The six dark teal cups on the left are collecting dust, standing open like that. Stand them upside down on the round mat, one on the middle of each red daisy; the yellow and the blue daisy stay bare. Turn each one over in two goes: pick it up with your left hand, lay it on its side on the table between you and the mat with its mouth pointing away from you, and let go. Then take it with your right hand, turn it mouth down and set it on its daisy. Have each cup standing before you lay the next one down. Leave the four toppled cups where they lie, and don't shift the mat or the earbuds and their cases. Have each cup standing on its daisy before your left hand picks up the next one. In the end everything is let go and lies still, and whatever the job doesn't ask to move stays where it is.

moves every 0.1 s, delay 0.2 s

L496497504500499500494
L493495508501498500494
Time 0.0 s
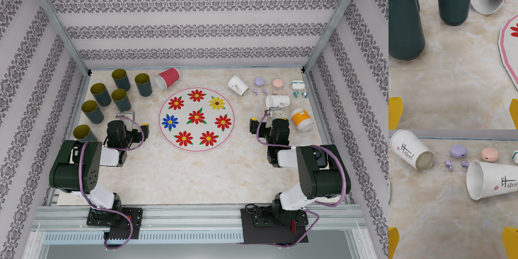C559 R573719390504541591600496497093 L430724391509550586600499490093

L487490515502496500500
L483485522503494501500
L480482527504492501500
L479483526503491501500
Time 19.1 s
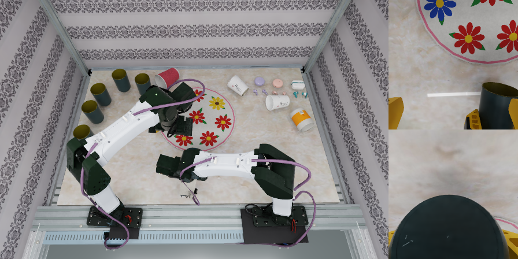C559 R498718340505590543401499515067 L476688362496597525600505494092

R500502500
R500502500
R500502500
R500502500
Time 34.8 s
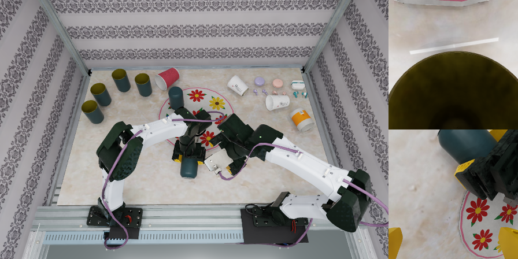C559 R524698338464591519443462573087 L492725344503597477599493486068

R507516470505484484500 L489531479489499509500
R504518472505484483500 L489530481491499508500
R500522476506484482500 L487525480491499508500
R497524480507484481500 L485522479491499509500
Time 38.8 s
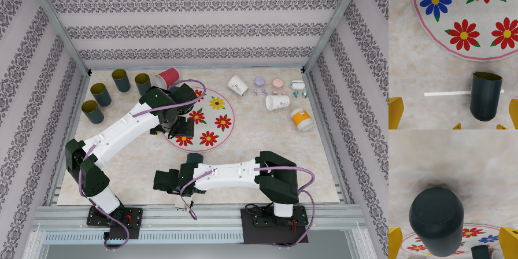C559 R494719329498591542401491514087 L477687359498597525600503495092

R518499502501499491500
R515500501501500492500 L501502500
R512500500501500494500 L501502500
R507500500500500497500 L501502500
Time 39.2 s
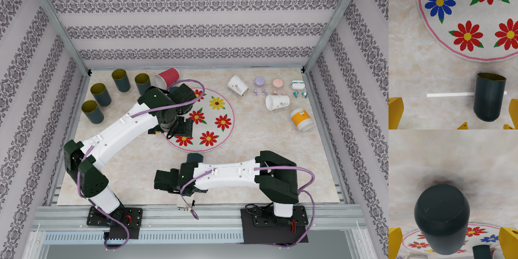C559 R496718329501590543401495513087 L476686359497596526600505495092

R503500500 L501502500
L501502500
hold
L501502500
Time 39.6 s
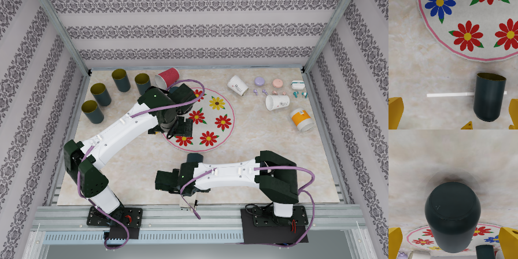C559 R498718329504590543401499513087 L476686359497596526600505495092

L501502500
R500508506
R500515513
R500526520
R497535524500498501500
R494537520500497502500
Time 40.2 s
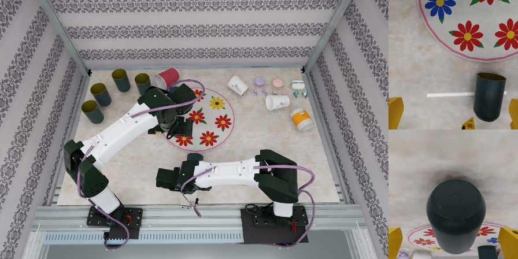C559 R499720332506590543401500514087 L476686359497596526600505495092

R491533517500497503500
R490524510501497504500
R489517507501498505500
R490511503501498505500
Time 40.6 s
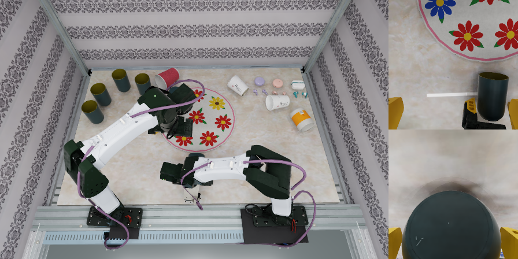C559 R501729338508590542401503514087 L476686359497596526600505495092

R491508502500499504500
R493506501500499503494
R495506501500500502494
R495505500500500502488
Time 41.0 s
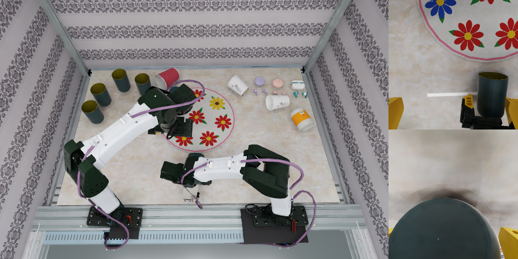C559 R500731339506590543401501512086 L476686359497597526600505495092

R495505500500500502488
R496495500500500502488
R497485500500500502488
R498470500500500502488
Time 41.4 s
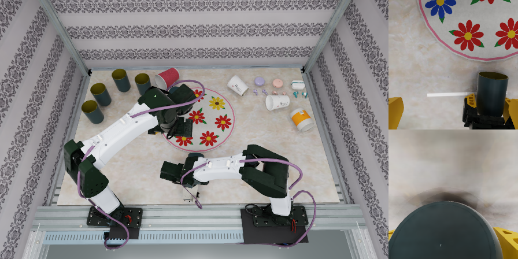C559 R499732340505590543401500512070 L476686359496597526600505495092

R498456500500500502488
R497451500500500502494
R498452499500500503494
R502464498500500502494
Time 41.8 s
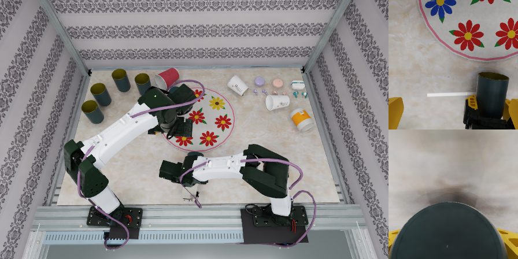C559 R499729340506590543401501512067 L476686359496597526600505495092

R505475498499500501504
R504481498
R501481498
R499481499
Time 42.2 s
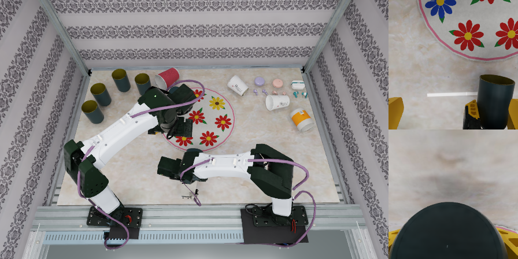C559 R499723340506590543401500512067 L476686359496597526600505495092

R499481498
R498483499
R498488499
R499495499
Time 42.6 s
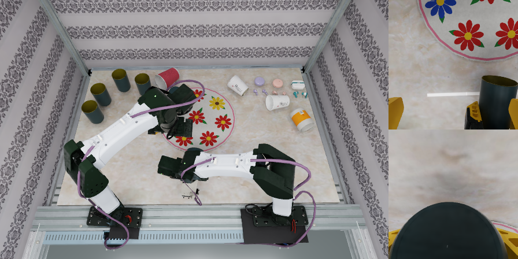C559 R499720340505590543401500512067 L476686359496597526600505495092

hold
R500502499
R500502500
R499502500
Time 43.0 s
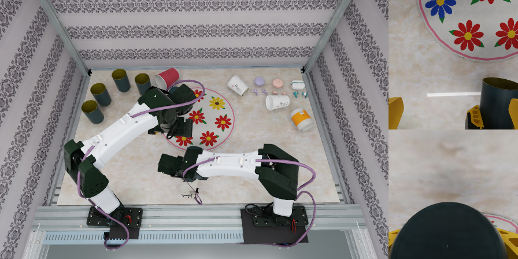C559 R499718340504590543401498512067 L476686359496597526600505495092

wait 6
R501501502501503503500 L497501506500500499494
R503499505501507507500 L493502512501501499494
R505497509501512513500 L488504520503501498500
R508495513500517519500 L486504527505501497500
R507492517500520523500 L486503533508502496500
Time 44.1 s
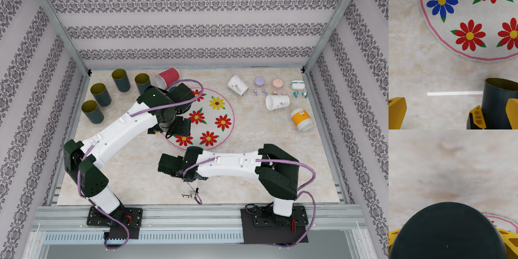C559 R499718340503590543401497514067 L474687360496597525600505495087

R503490520500521525500 L486500537511502495500
R500491525499521525500 L486499540513502495500
R497491529498522525500 L486498542515502494500
R495490535496522524500 L485496545517502494500
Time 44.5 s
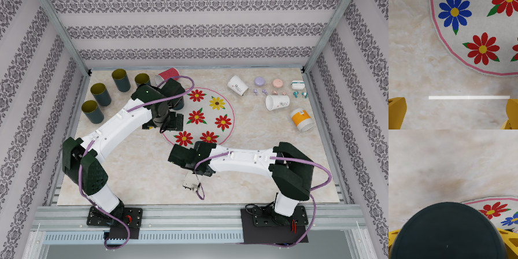C559 R504716345496590543407481531067 L467692369495596526600506497087

R493490539495522524500 L485495546519502494500
R490488542493521524500 L486493548521502494500
R484485544493520525500 L487492549522502494500
R479486546492519525500 L487490550523502494500
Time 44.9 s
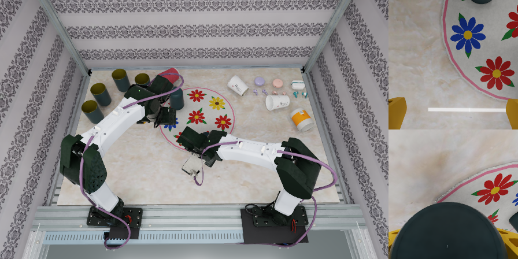C559 R507715355490591540421468552067 L460698380496594533600504500087

R479493545490519524500 L487490551524502494500
R481498544488518523500 L487491552525501495500
R482498544488518524500 L487491553525501496500
R482496544489518525500 L488492554525501496500
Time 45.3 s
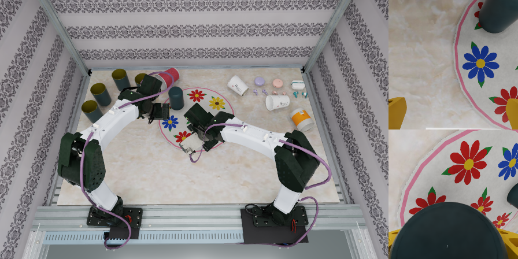C559 R506711370480591537441458569067 L453703391497589545600502501087

R481495544489517525500 L487494555525500497500
R480495545489517526500 L487499555525500498500
R480495546489516527500 L486501555524500499500
R482497547489516527500 L486498555525500499500
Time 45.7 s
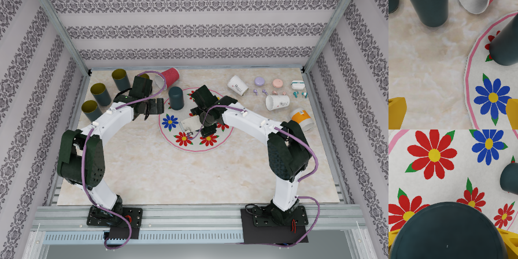C559 R505711383469590532463458583067 L447706402498581559600500504087

R483497547489515528500 L486495555526499500500
R483496548490515528500 L488492551527499500500
R483495549491514529500 L489490548527499501500
R483495549491514530500 L490486542526498501500
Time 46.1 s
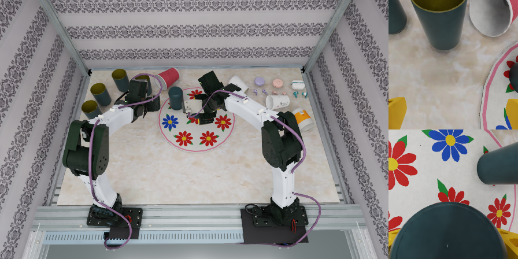C559 R504711396457585529487462591067 L441714414496572569600500506087

R483495550492514530500 L491483538526498501500
R484496551492514530500 L492480532525497502500
R484496551493513531500 L491479528524496502500
R485497551494513531500 L490479525522495503500
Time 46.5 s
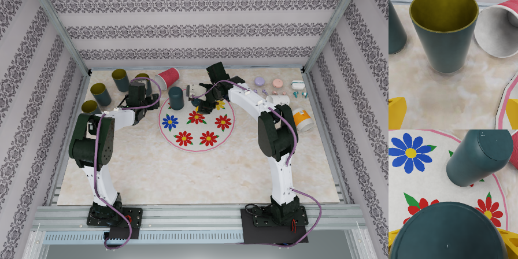C559 R504712410444577530510470595067 L439718423496561579600499506087

R485498552494513531500 L490479523521495503500
R485498551494513531500 L490479520518495502500
R484499550495513531500 L490480518516496502500
R484501543496511529500 L491481517513496501500
